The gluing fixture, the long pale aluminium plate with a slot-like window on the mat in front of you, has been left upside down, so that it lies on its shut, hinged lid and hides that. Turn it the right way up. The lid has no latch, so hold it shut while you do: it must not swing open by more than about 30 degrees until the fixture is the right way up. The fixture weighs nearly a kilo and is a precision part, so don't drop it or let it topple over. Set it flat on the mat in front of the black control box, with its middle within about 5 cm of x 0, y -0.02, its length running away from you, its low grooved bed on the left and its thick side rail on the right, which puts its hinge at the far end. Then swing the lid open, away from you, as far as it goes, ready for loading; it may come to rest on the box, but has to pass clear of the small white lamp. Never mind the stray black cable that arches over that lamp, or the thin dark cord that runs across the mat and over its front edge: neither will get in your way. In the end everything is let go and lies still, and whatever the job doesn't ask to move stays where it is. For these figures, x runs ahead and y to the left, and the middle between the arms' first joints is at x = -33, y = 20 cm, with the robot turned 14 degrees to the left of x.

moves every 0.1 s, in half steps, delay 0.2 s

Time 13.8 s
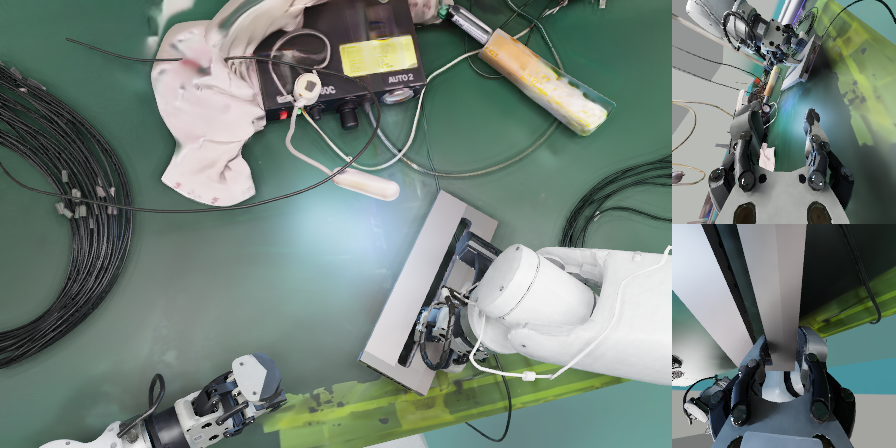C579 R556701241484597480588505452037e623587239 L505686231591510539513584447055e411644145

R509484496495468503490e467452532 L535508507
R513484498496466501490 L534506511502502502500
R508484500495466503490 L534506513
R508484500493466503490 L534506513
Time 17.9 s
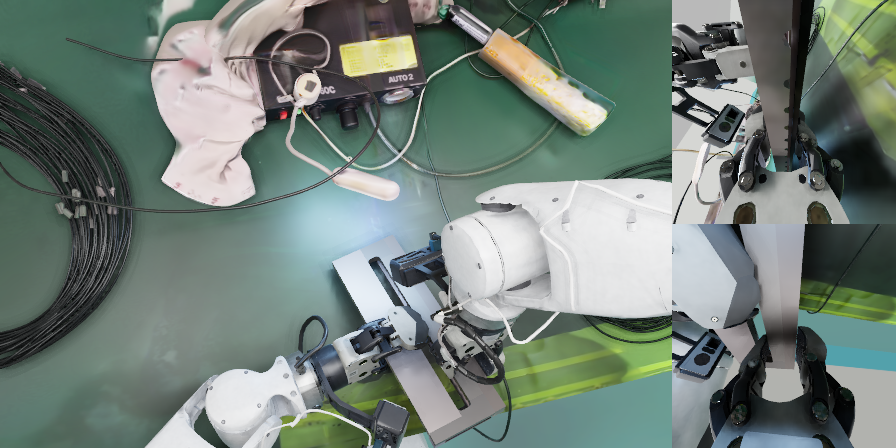C579 R561687234509586450593512536036e600569255 L551696248592506538514587452017e445657169

L502496502500500500484
L500496502
L500496502
L502496502
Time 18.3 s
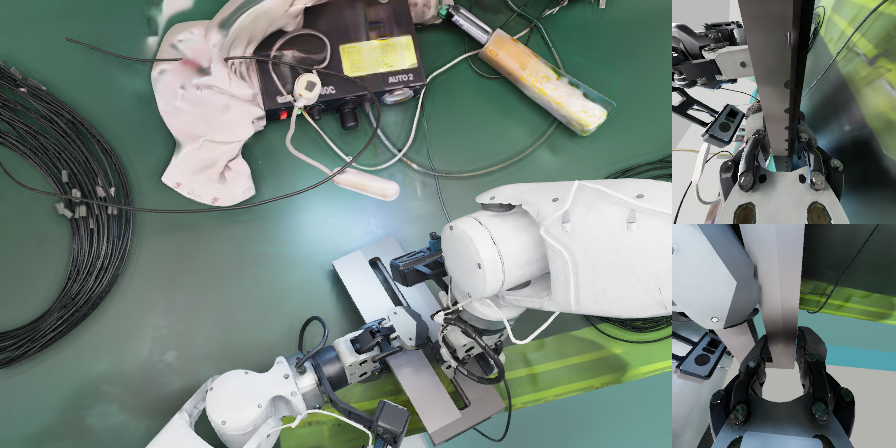C579 R561687234509586450593512536036e600569255 L551696248592507538513587452017e445657169

L502496502
L500496502
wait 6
R502500500500500498514
R502500500500500498509
R502502500500500500507
L503504496
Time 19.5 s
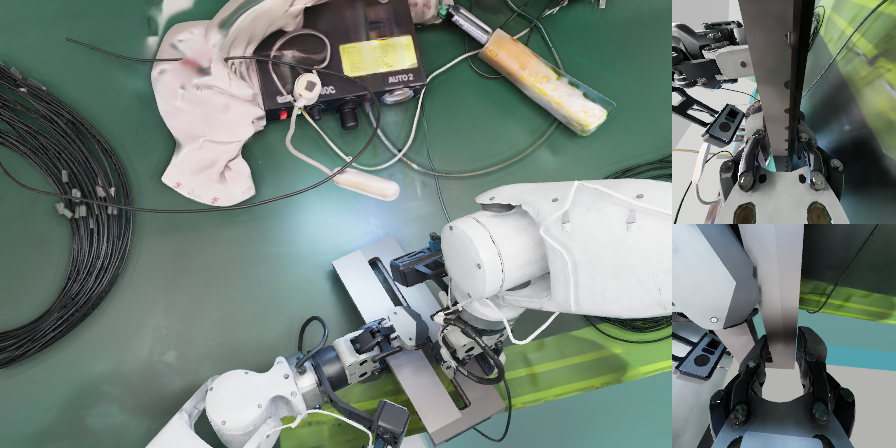C579 R562687234509586449593511536040e600569255 L551695248592507539514587452017e445657169

L503504495
L503504495
L503502496
hold
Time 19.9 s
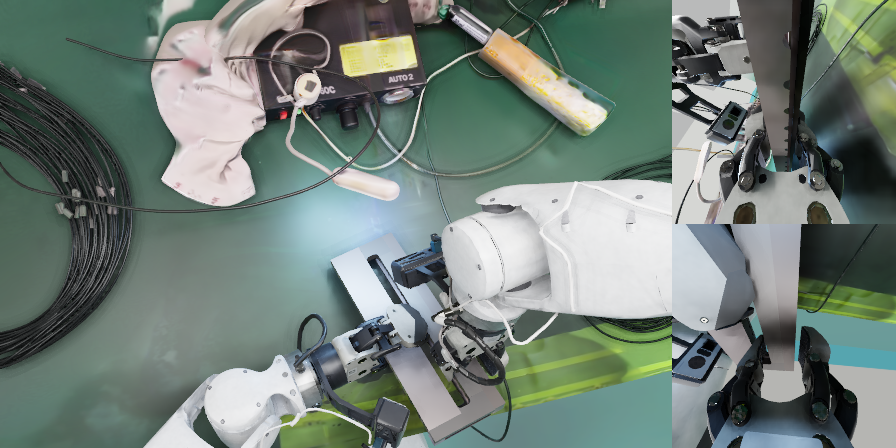C579 R562688234509586449593511536044e600569255 L551695248592507539514587452017e445657169

R496482509
R494466517
R508452530498504500500
R525444536492506498500
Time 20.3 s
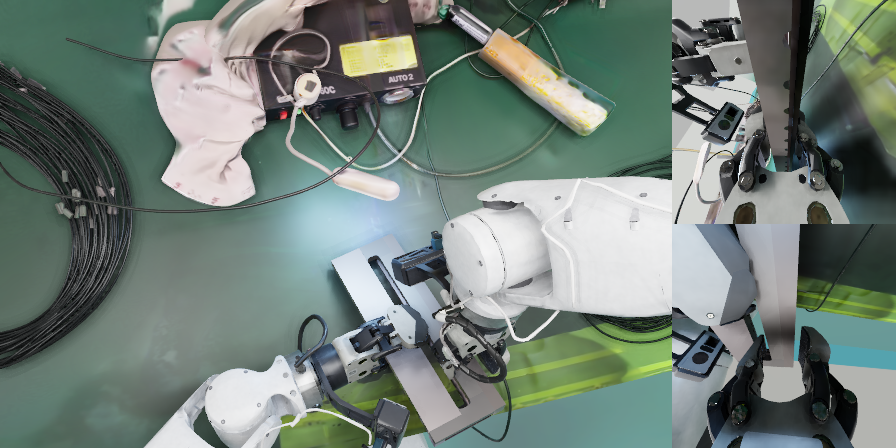C579 R562685235509586449593511536044e601567254 L551695248592507538514587452017e445657169

R560458537487510495500
R585476532483512492500
R597488524481514492500e532512484 L502490498495500497490
R598490522481514492500e527516489 L502480498489500494490
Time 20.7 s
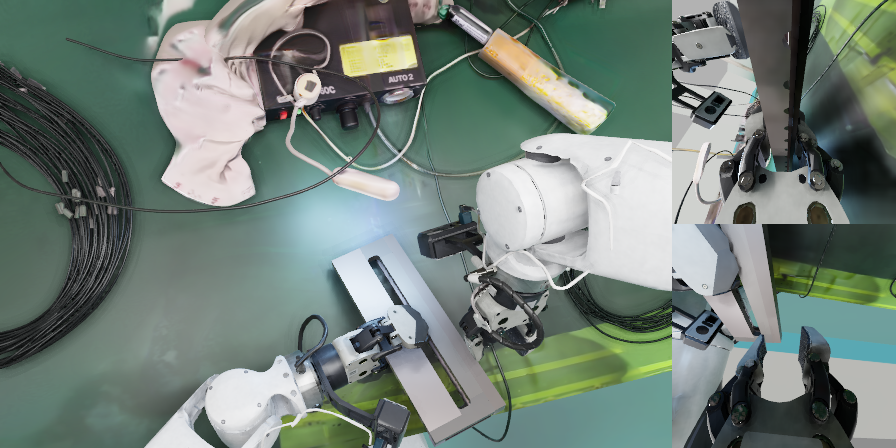C579 R570676241508581442594512531044e604563250 L551695248592507538514587452017e445657169

R586494518483514492500 L502464498478500489490
R576496516485512493500 L500456498470500488490
R542504515498506498500 L502448498464500486490
R513510517510504500500e487482502 L503446496459502483490
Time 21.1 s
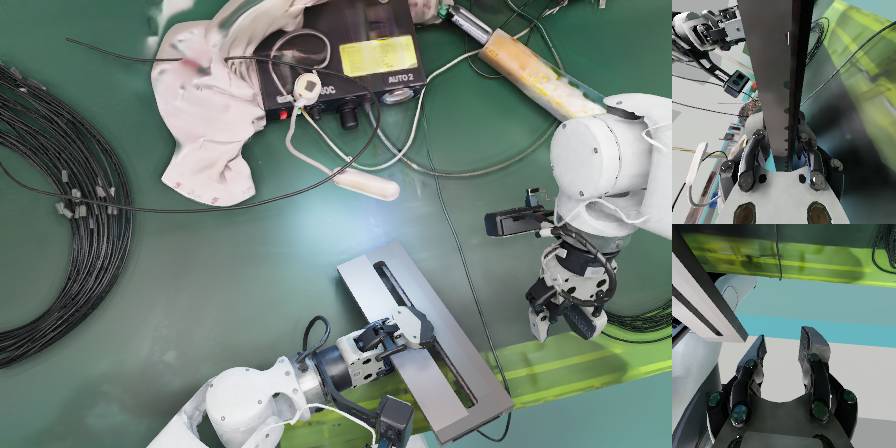C579 R588674245507572431597511521044e608565248 L552691247593507537518579441017e445658167

R499508516514502503500e484474501 L503450496457502481490
R503506515514502501500 L505456497455500483490
R499508514514504501500 L509460498455500483490
R501508516514504501500 L509462498457502483490
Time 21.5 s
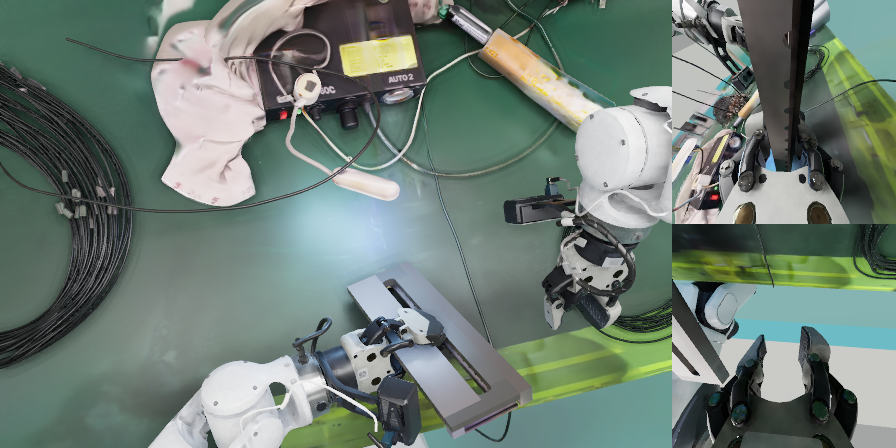C579 R592675249504576435598511519044e607564248 L553682246594507534525554420017e446658164

R501508516514502501500 L506474499454502484490
R499508516516502501500e502486492 L506480501455500483490
R499508514516502503500e502486490 L506486501455500483490
R499508514514502503500 L508492502454502484490
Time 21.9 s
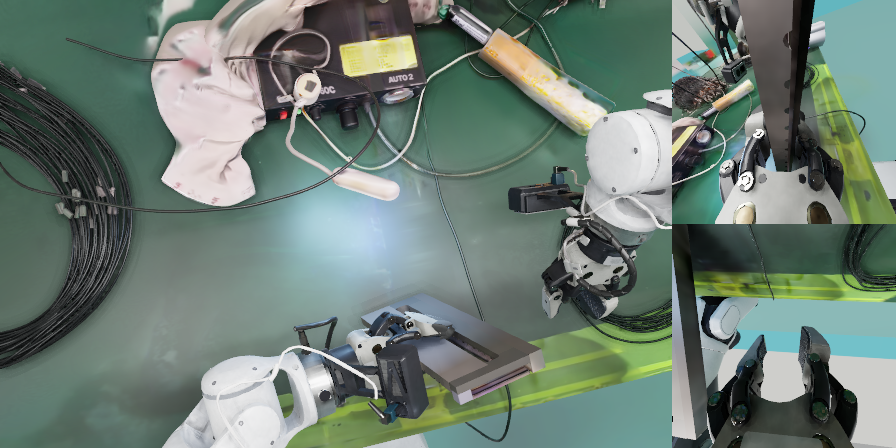C579 R592678253502583444598509518044e609562246 L555676246595508531529521407017e452658161

R500504508508502502500e507498493 L504496499473502490490e500500508
R500504508508502500500 L504498499473500490490e491502513
R501504506e505500495 L503504495480504496490e489502514
R498504508508502502500 L507500497473504492490
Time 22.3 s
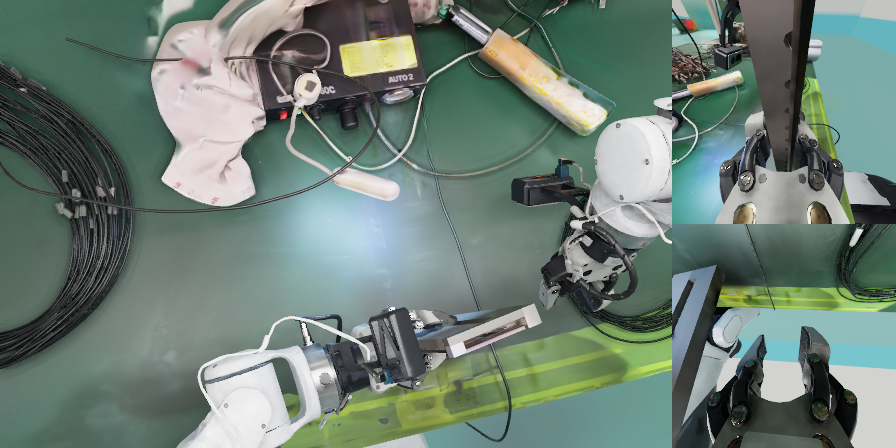C579 R591679255500588452598509518044e610560244 L556674247595507530530492405017e458657160

R499508514512502502500 L506506499460504488490
R499508516514502503500 L508510502454502484490e509498518
R499508514514502501500 L507520504454502486490e494500529
R501508515514504501500 L507530504455506491490
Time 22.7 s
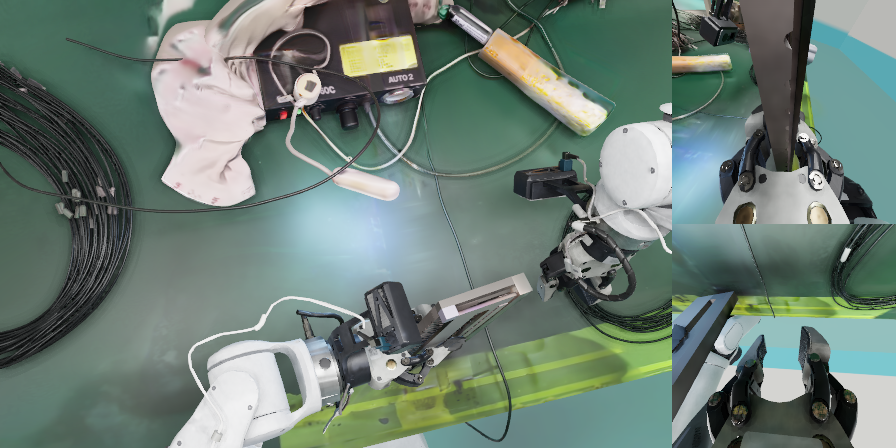C579 R591680258499591458598509517044e612560242 L557676247596508527528466410017e460657162

R499510514514504503500 L509536506455504489490
R499510516514502503500 L508532510456502487490
R499508516514502501500 L506542509453502488490e497496544
R501508516516502501500 L506548511453502488490e493494554
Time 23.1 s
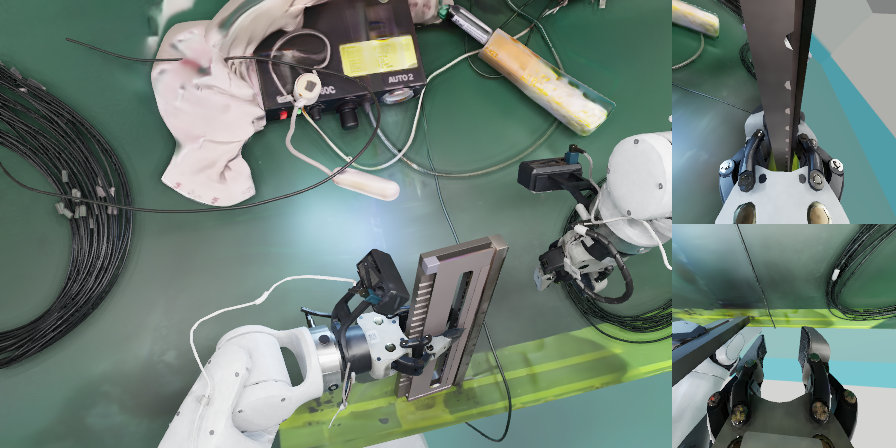C579 R591682262497595469598509516044e614560239 L559682248597509523523435427017e461657167

R474504507512502502500 L505550505464506495490
R449500498508502502500 L505542505471504494490
R409500496514500503500 L505526507479502494490
R385500493520500504500 L501524504487502495490
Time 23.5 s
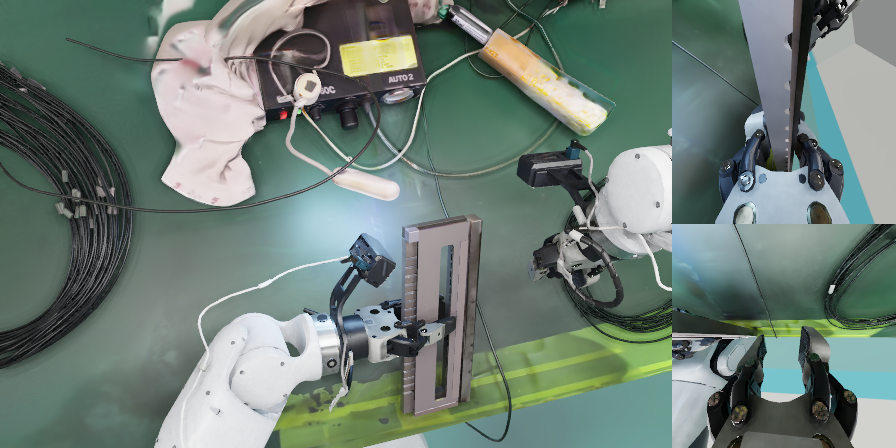C579 R588684265496598478599508515044e616560238 L560692250598509520518414452017e462656175

R396498491527500508500 L500516500492502498490e488496526
R422500492531500508500 L498514498494502499490e483498521
R451498490523502507500 L499508494
R469498494517502506500 L497506493
